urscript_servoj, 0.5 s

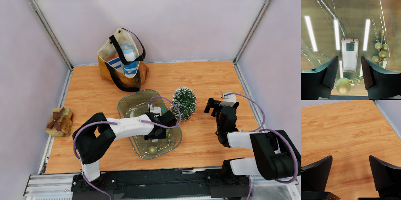R joints 6 78 12 52 17 5, 346 -324 84, 95 -21 -23, -22 -98 -1, 88. L joints -59 106 66 -38 -22 -58, 212 19 19, 42 2 -91, 3 -100 -1, 54. Camera -129 38 872, 55 0 -83, -4 -100 -2
servoj([0.1041, 1.3664, 0.2096, 0.9146, 0.3054, 0.0935]) # right
rq_move(0) # right
servoj([-1.0382, 1.8459, 1.1565, -0.6672, -0.3896, -1.0175]) # left
rq_move(100) # left

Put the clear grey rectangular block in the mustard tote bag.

servoj([-1.0400, 1.8512, 1.1682, -0.6787, -0.3865, -1.0146]) # left
rq_move(153) # left
